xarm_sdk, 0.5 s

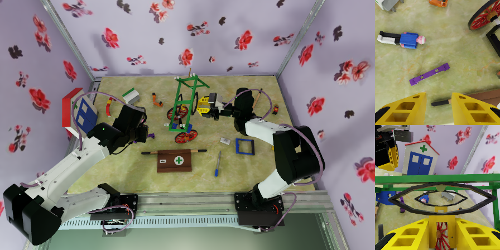R 352 -61 220, 24 97 -8, 92 -20 33, 24. L 266 189 174, 57 -7 -82, -15 -99 -2, 26. Camera -106 -5 847, 50 -1 -86, -1 -100 0
right.set_servo_cartesian([352.3, -60.9, 220.4, 104.2, -70.2, 152.6])
right.set_gripper_position(217)
left.set_servo_cartesian([265.9, 189.1, 173.5, -178.3, -35.1, -9.6])
left.set_gripper_position(232)

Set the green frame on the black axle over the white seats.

right.set_servo_cartesian([354.0, -61.1, 218.0, 106.7, -71.0, 149.7])
right.set_gripper_position(4)
left.set_servo_cartesian([265.9, 189.1, 173.6, -178.3, -35.1, -9.6])
left.set_gripper_position(239)
